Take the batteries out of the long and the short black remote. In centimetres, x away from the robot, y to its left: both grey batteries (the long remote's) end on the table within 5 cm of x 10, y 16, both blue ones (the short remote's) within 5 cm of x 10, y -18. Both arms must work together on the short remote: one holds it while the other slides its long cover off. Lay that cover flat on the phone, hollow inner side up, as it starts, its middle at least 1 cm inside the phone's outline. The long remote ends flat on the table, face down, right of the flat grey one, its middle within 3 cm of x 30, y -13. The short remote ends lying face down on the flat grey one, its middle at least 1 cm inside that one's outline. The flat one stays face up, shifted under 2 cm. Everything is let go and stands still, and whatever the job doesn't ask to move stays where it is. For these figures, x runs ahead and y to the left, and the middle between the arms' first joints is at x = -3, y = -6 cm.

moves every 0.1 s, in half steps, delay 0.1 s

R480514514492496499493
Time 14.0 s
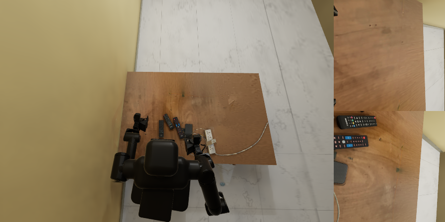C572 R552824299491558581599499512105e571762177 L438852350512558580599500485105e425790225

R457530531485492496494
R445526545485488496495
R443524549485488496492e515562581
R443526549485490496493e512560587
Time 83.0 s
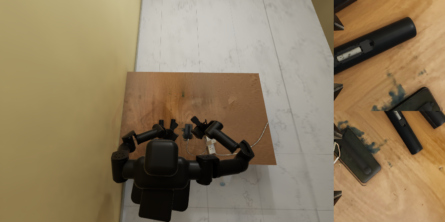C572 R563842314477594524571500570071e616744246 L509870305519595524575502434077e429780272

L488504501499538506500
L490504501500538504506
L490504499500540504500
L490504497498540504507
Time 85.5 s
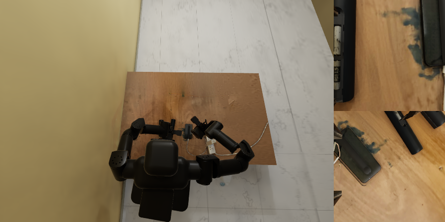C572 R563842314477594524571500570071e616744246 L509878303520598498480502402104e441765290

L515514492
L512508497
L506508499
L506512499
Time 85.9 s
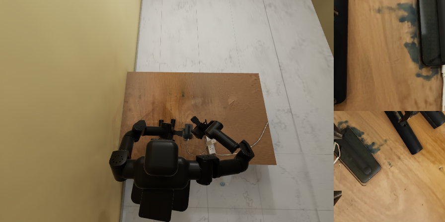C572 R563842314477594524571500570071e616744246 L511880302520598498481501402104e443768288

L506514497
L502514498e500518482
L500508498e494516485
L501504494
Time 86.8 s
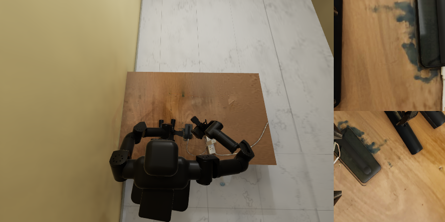C572 R563842314477594524571500570071e616744246 L512882302521598498481502402105e443770285

hold
L498496498
L496492498
L498492500500500500495
L500492504502500498495
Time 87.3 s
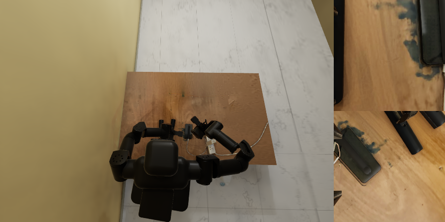C572 R563842314477594524571500570071e616744246 L511881301520598497481501402104e442770285

L503492506502500498489
L504494504500500500491
L504496504500500500493
L504500502500500500495e499506494
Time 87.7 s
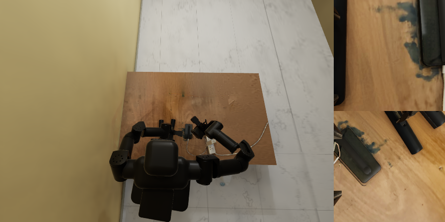C572 R563842314477594524571500570071e616744246 L511880302520598498481501402097e442770286

Le497506494
hold
L500498498500500500490
L500498498
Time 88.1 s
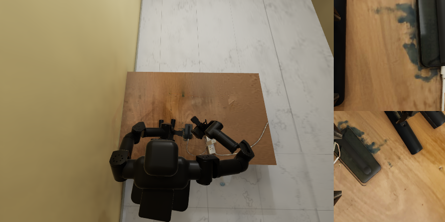C572 R563842314477594524571500570071e616744246 L512880302521598498481502402095e442770285

L500500498500500500491
L500500500500500500492
L500500500500500500492
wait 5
L500498498
L502496498
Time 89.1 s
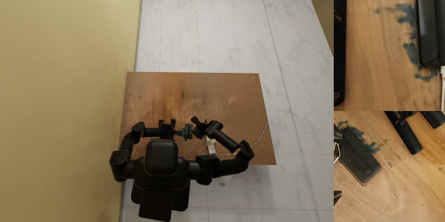C572 R563842314477594524571500570071e616744246 L511880302521598498481502402094e441770285

L502494500
L502492500500500500493
L502492498500500498494
L502492500e489506495
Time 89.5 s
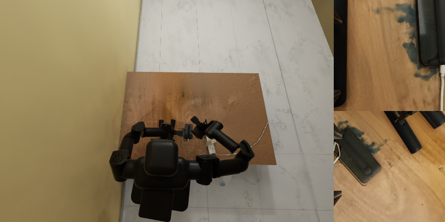C572 R563842314477594524571500570071e616744246 L511879302521598497481501402087e441770285

L502492502e491506493
L504490502
L506492501
L504494504
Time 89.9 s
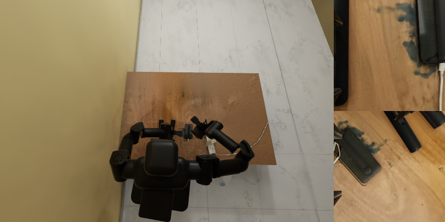C572 R563842314477594524571500570071e616744246 L511878301521598497481501402085e439771285

L505496505
L505496505
L503496506
L505496505
L502496504
L502498504
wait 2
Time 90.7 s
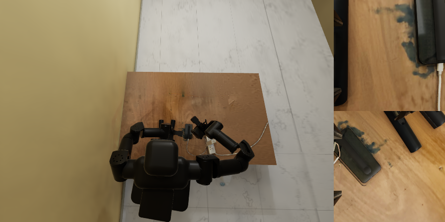C572 R563842314477594524571500570071e616744246 L511878302521598497481501402085e439771285

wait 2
L500500500500500500509
L500498500500502500509
L500498500500502500516
L500498500500500500511
L486494498500500500508
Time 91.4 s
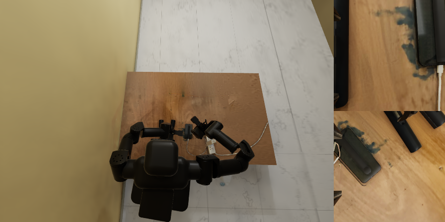C572 R563842314477594524571500570071e616744246 L512877302521598498481502402101e438770285

L476488501
L472486505
L481486506e473502497
L484490504e479504494
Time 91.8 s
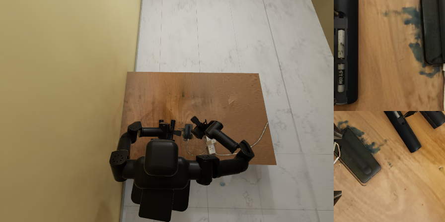C572 R563842314477594524571500570071e616744246 L507875303521598498480502402104e434770286

L486492500
L488492497
L488492501
L486492504
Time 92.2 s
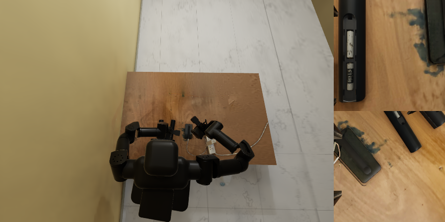C572 R563842314477594524571500570071e616744246 L504874303521598498481502402104e431770286

L488494503
L494496501
hold
hold
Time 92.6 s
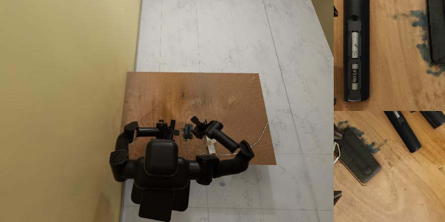C572 R563842314477594524571500570071e616744246 L503873303521598498481502402104e430770286

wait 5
L517512494
L531522488
L531522486
L523520491500498500500
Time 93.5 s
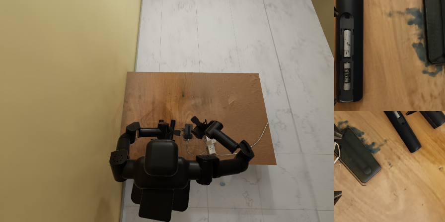C572 R563842314477594524571500570071e616744246 L507875302521598497481501402104e433771285

L517518494
L521516491
L517514494
L512510497
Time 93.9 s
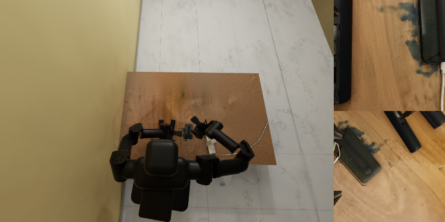C572 R563842314477594524571500570071e616744246 L510878301521598497482501402104e438772283

L508512497
L508514497e512514482
L504510496e508514483
L503510494
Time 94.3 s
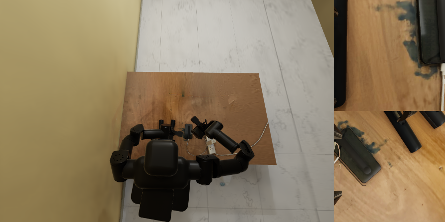C572 R563842314477594524571500570071e616744246 L511880300521598498482502402104e440774281

L504512498
L502508498
L502504498
hold
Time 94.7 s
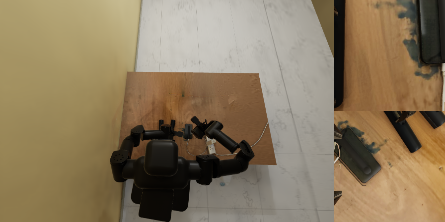C572 R563842314477594524571500570071e616744246 L512882301521598498482502402104e440775280

hold
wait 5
L502502498502500500500
hold
L502502498502500500500
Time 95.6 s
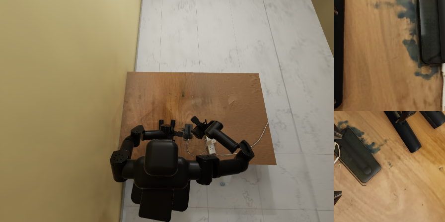C572 R563842314477594524571500570071e616744246 L512882301521598499482502402106e440775280

hold
L500500500
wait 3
L502496498
L502492496498500500500
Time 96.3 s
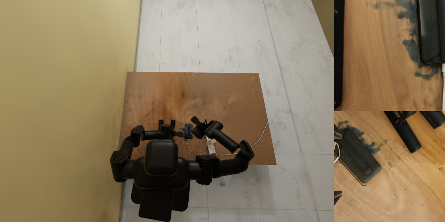C572 R563842314477594524571500570071e616744246 L512882301521598499482503402106e440775280

L502490496498500500494
L500492500498500500495
L498496502500500500489
L498498502500498500492
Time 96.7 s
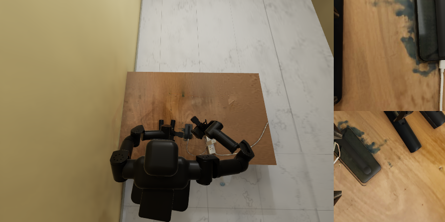C572 R563842314477594524571500570071e616744246 L512881300521598498482502402099e440775280

L498498502500498500494
hold
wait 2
L498502498500500500490
L498502498500500500490
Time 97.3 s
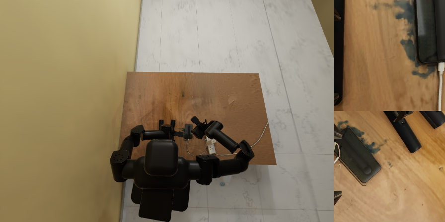C572 R563842314477594524571500570072e616744246 L512880300521598498482502402095e440774281

L498502498500500500490
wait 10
L498498498
L498496498
L498494498
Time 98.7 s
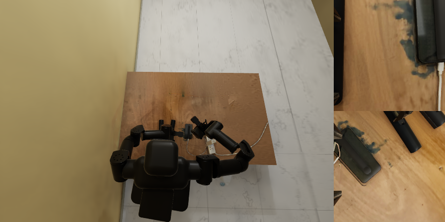C572 R563842314477594524571500570072e616744246 L512880300521598498482502402094e440774281

L498492500
L498492502
L498490502
L498490502
